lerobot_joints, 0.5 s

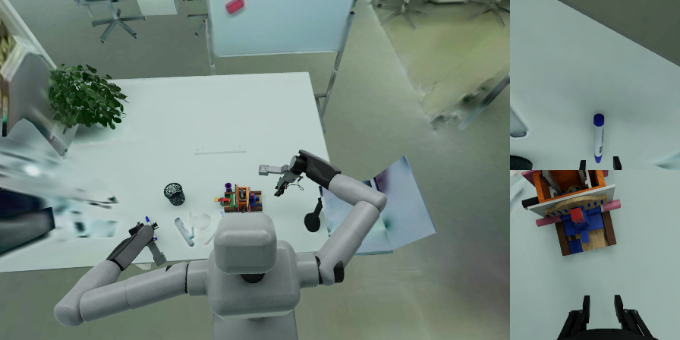R joints 88 47 -105 -88 45 43 48, 448 -144 109, 2 30 -95, 97 -25 -6, 31. L joints -91 102 126 -116 67 -15 -40, 315 475 56, 44 23 -87, -46 89 0, 37. Camera -170 4 1345, 51 -3 -86, -6 -100 0
{"right_j1.pos": 88.5, "right_j2.pos": 46.5, "right_j3.pos": -105.5, "right_j4.pos": -88.1, "right_j5.pos": 45.0, "right_j6.pos": 43.0, "right_j7.pos": 48.4, "right_grip.pos": 44, "left_j1.pos": -90.7, "left_j2.pos": 102.3, "left_j3.pos": 125.8, "left_j4.pos": -116.2, "left_j5.pos": 66.7, "left_j6.pos": -15.5, "left_j7.pos": -40.2, "left_grip.pos": 52}

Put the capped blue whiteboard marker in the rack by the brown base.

{"right_j1.pos": 88.5, "right_j2.pos": 46.5, "right_j3.pos": -105.5, "right_j4.pos": -88.1, "right_j5.pos": 45.0, "right_j6.pos": 43.0, "right_j7.pos": 48.4, "right_grip.pos": 46, "left_j1.pos": -89.9, "left_j2.pos": 98.5, "left_j3.pos": 128.3, "left_j4.pos": -112.7, "left_j5.pos": 66.2, "left_j6.pos": -12.1, "left_j7.pos": -38.3, "left_grip.pos": 53}
